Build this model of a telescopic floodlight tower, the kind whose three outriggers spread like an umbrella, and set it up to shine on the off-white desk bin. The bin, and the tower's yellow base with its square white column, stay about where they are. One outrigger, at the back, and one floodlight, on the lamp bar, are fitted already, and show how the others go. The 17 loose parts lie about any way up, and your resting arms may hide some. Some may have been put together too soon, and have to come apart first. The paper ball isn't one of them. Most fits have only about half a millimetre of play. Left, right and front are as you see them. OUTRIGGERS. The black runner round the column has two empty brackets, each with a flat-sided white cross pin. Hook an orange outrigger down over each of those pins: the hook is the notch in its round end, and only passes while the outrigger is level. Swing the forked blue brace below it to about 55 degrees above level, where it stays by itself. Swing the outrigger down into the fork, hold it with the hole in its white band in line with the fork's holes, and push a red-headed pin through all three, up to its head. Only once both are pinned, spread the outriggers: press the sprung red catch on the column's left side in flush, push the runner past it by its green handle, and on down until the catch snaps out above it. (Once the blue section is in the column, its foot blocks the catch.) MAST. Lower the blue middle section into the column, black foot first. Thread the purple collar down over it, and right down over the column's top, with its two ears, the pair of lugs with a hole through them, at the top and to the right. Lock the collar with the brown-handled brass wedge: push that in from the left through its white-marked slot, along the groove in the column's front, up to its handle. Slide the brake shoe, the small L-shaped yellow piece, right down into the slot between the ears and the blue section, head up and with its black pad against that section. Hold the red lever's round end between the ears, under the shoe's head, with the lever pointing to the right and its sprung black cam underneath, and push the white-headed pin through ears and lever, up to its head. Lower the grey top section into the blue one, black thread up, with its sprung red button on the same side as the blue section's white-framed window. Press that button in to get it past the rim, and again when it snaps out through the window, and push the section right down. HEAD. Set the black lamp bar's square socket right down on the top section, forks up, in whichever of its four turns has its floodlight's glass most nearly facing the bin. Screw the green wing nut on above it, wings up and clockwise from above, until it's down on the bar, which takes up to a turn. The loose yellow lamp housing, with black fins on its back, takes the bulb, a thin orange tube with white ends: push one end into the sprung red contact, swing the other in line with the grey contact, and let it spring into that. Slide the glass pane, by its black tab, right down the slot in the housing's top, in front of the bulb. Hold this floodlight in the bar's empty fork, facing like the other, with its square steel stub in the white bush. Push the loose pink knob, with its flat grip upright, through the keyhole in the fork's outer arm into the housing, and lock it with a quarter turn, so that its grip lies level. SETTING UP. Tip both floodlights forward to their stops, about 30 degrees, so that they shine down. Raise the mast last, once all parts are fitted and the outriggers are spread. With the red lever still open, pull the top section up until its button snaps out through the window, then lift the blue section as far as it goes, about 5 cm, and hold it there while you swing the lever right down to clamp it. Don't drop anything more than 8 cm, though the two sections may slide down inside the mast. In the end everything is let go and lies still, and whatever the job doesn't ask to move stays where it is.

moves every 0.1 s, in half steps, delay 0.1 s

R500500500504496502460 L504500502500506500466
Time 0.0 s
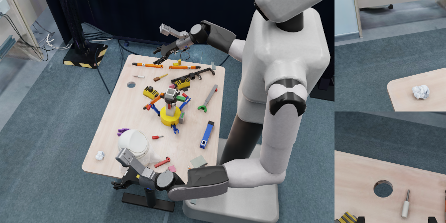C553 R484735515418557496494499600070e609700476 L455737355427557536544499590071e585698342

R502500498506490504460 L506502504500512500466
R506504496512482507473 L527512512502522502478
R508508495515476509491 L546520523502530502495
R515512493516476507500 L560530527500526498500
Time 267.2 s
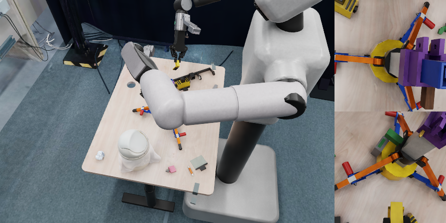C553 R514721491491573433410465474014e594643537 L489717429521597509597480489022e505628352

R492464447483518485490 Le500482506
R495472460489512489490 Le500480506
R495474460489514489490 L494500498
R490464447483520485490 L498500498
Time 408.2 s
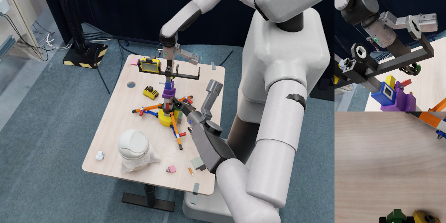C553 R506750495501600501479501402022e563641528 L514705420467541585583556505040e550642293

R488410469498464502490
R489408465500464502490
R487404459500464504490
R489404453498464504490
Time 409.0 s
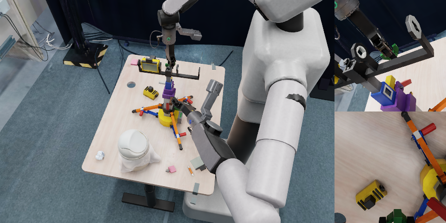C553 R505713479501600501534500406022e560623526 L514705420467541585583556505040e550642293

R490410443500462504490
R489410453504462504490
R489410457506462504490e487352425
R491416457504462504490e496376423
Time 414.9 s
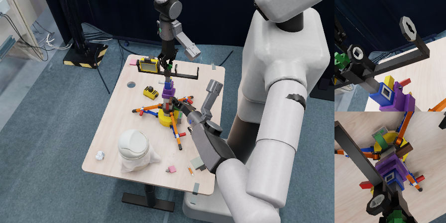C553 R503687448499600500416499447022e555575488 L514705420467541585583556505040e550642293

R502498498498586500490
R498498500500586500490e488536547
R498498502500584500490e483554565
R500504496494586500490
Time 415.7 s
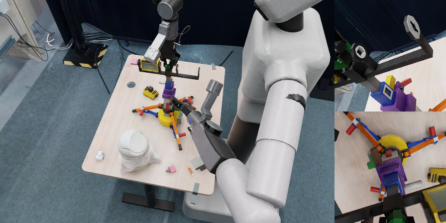C553 R503688448500600499421501561022e552586501 L514705420467541585583556505040e550642293

R498500504502546500490e514448453
R496498506504536502490e514450451
R495496508504528502490
R498498506502514502490
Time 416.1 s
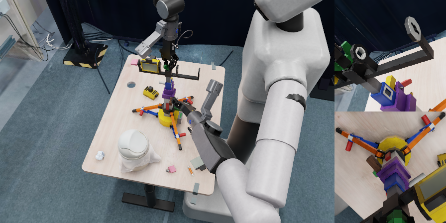C553 R503687448500600499442501581022e553580496 L514705420467541585583556505040e550642293

R498502504
R500506502
R500504500
R500500500
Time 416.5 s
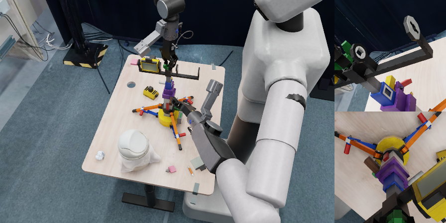C553 R503688448499600500443500582022e554579494 L514705420467541585583556505040e550642293

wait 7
R500500500500500500514
R500500500500500500512
R500500500500500500508
hold
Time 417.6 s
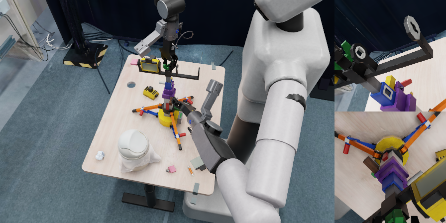C553 R503688449499600500443500582032e554578494 L514705420467541585583556505040e550642293

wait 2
R500488498
R500476498
R500462498
R496454498
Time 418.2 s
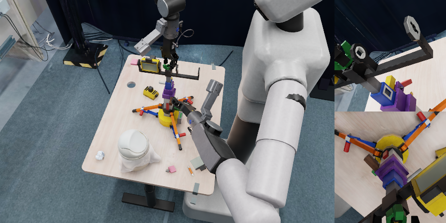C553 R504684449500600500443499582032e555579496 L514705420467541585583556505040e550642293

R494468498498464502500
R496486498500428502500
R503500492496406498500
R504502494498384496500e499512514
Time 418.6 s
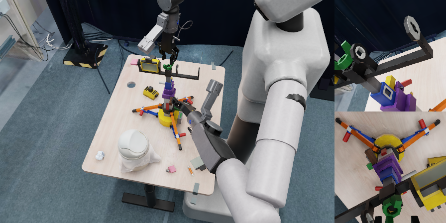C553 R502680448497600500420498560032e555582501 L514705420467541585583556505040e550642293

R506500502502360498500
R515498515510340497500e508488497
R526500532518328495500
R527502538520328497500
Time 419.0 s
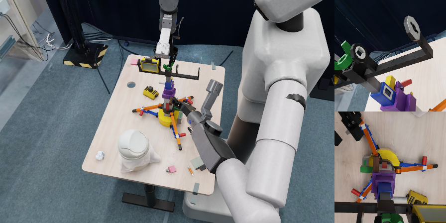C553 R500680443495600492400495505032e555583502 L514705420467541585583556505040e550642293

R521502542520338499500e495520518
R514500533516348499500e490532525
R503500512506366498500e488530521
R498500504502380500500
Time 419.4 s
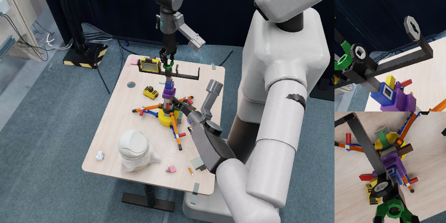C553 R503680448499600500457500410032e554586504 L514705420467541585583556505040e550642293

R498500500500390500500
R498498496498394500500
R498498496498398500500
R498500496498404500500
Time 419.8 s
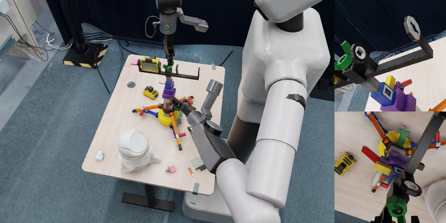C553 R503680449498600501537502407032e552589505 L514705420467541585583556505040e550642293

R500500494498448498500
R504496498500486496500e505480488
R493494510e502502504
R496498504e497520518
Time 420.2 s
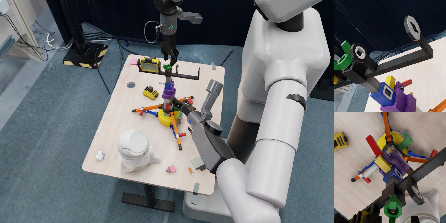C553 R504680448499600500557500418032e552588504 L514705420467541585583556505040e550642293

Re497520518
Re497520516
Re497520516
Re497520516
Re497520516
R498510500
R498522500498500498500
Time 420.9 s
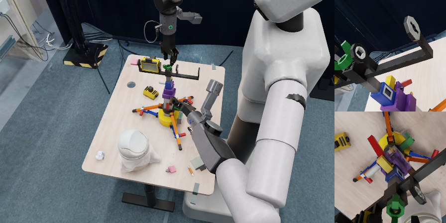C553 R504681448500600500557500418032e551589504 L514705420467541585583556505040e550642293

R500518500
R500516498e495498492
R498514498e497494490
R500516504
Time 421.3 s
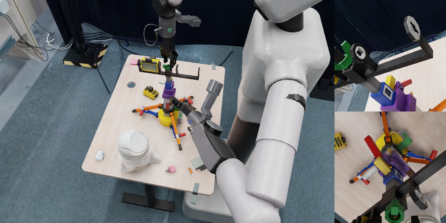C553 R503684448500600499557499418032e550590504 L514705420467541585583556505040e550642293

R500516502
R502518500
R502518500
R504514500e497492488
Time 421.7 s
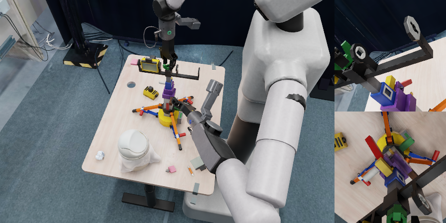C553 R503687448500600499557499418032e550590504 L514705420467541585583556505040e550642293

R502508502502500498479e499490488
R500502504502500500479
R500502502500500500486
R500502502500500500489
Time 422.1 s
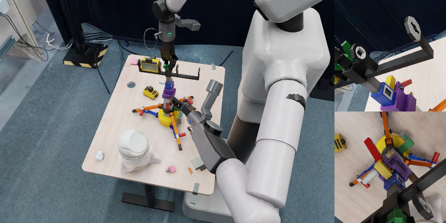C553 R503688448501600499557499418022e549590503 L514705420467541585583556505040e550642293

R500502500502500500489
R500502500502500500489
hold
hold
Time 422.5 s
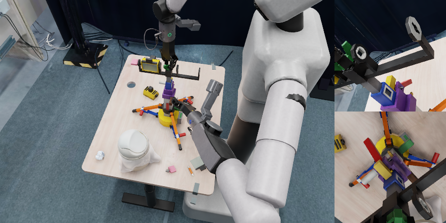C553 R504688448501600499557499418022e549589502 L514705420467541585583556505040e550642293

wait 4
R500502502500510500490
R500500502500520500490
R500498504502532500490
R500498504502540500490
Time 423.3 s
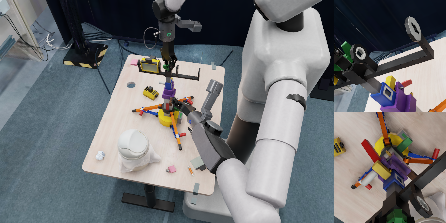C553 R504688448501600499544498410022e550586499 L514705420467541585583556505040e550642293

R500498506502548500490
R500498504502556500490e507486488
R500500506504564500490e504500504
R502504500500570500490
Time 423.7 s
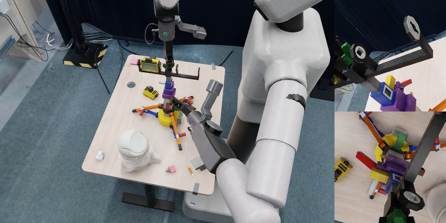C553 R503688448501600499503499400022e552581495 L514705420467541585583556505040e550642293

R502504500500572500490
R502502504504572498490e496518524
R502502502504562498490e493534540
R502504496498552500490
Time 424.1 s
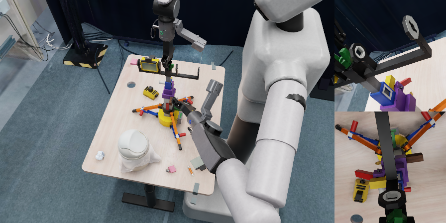C553 R503688449501600501457501410022e552581496 L514705420467541585583556505040e550642293

R502502498498528500490
R502500500
R502498500
R500500500
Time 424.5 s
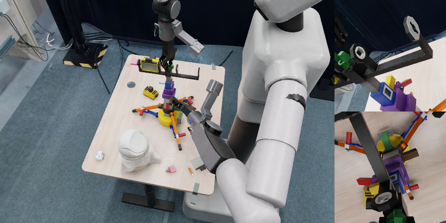C553 R503688449501600500442500419022e552584499 L514705420467541585583556505040e550642293

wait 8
R500500500500520500490
R500500500500540500490
R502500502502558500490
R502500502502570500490e496522522
R502500500502576500490e494530528
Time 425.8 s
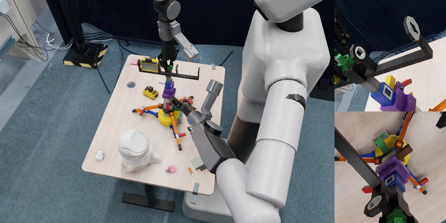C553 R503688449501600501414501449022e552584500 L514705420467541585583556505040e550642293

R502502496498580500490
R500502498500580500490
R500502498502580500490
R500500498502580500490e488544527
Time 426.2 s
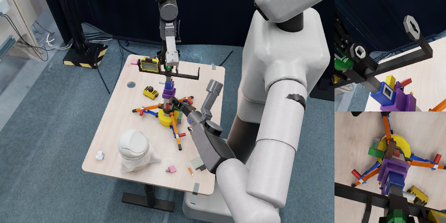C553 R503689449501600500400501509022e551590504 L514705420467541585583556505040e550642293

R502500498500578500490e486556533
R502504496498570500490
R500504498500564500490
R498504504504562500490
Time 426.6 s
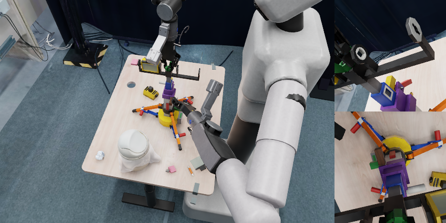C553 R504689448501600498417502555022e550592505 L514705420467541585583556505040e550642293

R500500506504564498490e517420435
R499496508504556500490e521416429
R497492512506546500490e529410408
R497494508506520500490
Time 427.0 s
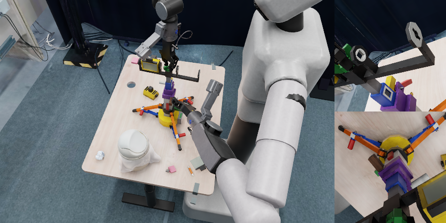C553 R504689448502600498443503582022e552582497 L514705420467541585583556505040e550642293

R497494508504504502490
R498498504
R498502502
R500500500
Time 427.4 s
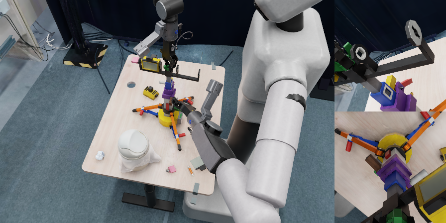C553 R504689449502600499445502583022e554577491 L514705420467541585583556505040e550642293

hold
hold
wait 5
R500500500500500500514
R500500500500500500510
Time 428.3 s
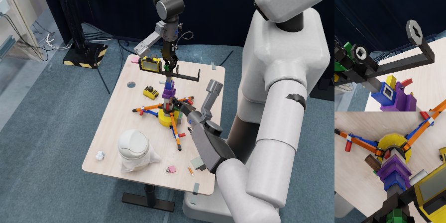C553 R504689449501600499445501583023e554577491 L514705420467541585583556505040e550642293

R500502500500500498506
hold
hold
hold
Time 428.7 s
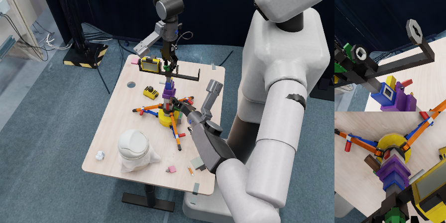C553 R504689449501600499445501583031e554577491 L514705420467541585583556505040e550642293

hold
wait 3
R500480500 L505510480498494494478
R502462500 L513520461497490490478
R496454498 L520530447493488487486
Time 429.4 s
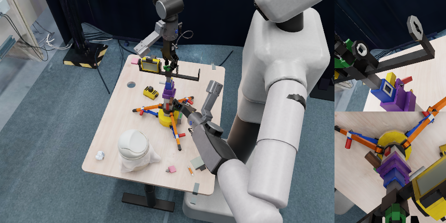C553 R505686449503600499445502583031e555576491 L515707416466543584584554507021e553640292

R496458502 L522534441491486487500
R496460500 L523534439491486487500
R491458507498498502500 L523538439491486485500
R485454517498494502500 L522540441491488487500
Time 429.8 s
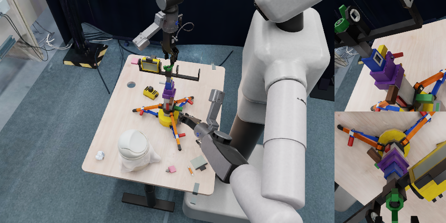C553 R504678450503600500444501583031e558574491 L518714404462551577588547512018e559635289

R482454521498492502500e514500523 L524540444491488487500
R474482532498492502507e500518532 L522542443491488487500
R466506552500492502507 L522544441491488487500
R468520554498494500500 L520546441491488489500
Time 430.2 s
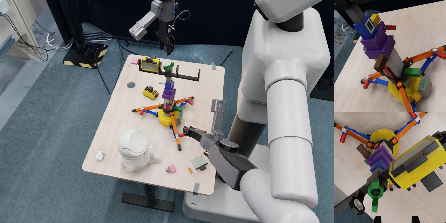C553 R499673456501600501439500579035e560576497 L522721395461558572590541516018e563631288

R470526550496494500500 L520548441489488489500
R470532550496494498500 L520548443489490487500
R470538550496496498500e484532521 L520548443489490487500
R470542548498496500500e485524511 L520548443489490487500
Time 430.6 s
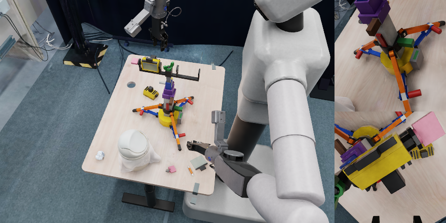C553 R492679469501600500434501575037e556584505 L527731382461567563592534521018e565628287

R472544552500496500500 L522550443489490487500
R474544548500496498500 L520550445489490489500
R474548548500496498500 L520550447487490487500
R472552548500496500500e482546523 L520552449487490485500
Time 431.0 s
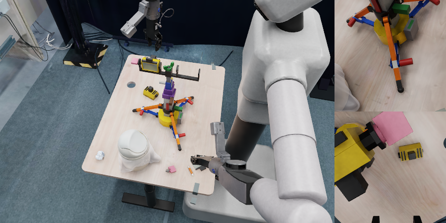C553 R486688479501600500431501572037e553590507 L530741371462575554593528526018e565628287

R475552546500496500500e484554527 L520552451487492487500
R479556537496496500500 L522554451485492487500
R479558537 L521554453483490485500
R481558541498496498500 L519554457483490485500
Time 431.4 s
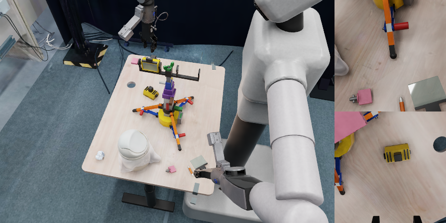C553 R480698487500600500428500570037e549599510 L534751361467584543593521530018e564630287

R481562539500494498500e485562519 L515548465485492485500
R484566533e486572523 L512546471485494485500
R486570521496498500500 L510544475483494485500
R488570521498494500500 L503536486483494485500
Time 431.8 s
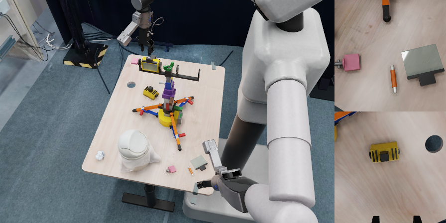C553 R476711495500600501426500567037e546609512 L538761353475592530593514533018e561634288

R491572519498494498500 L498528496485494485500
R495574518500494498500e490566505 L494524500485494487500
R499576512e495570510 L491518509485496487500
R504578494496498500500 L486510523485496487500e485542513
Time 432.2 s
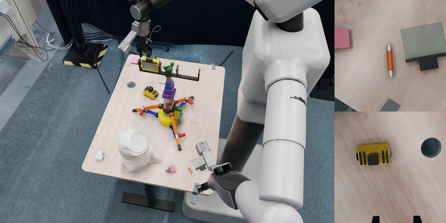C553 R474723499500600502423499563037e543618512 L539767352484597519593508536018e558639290

R504576494498494500500 L482506529485496489500e483546515
R509572487498494500500 L489498543485496485500
R514570479498494500500 L484488553485498485500
R516564475498494498500 L470482560489498489500
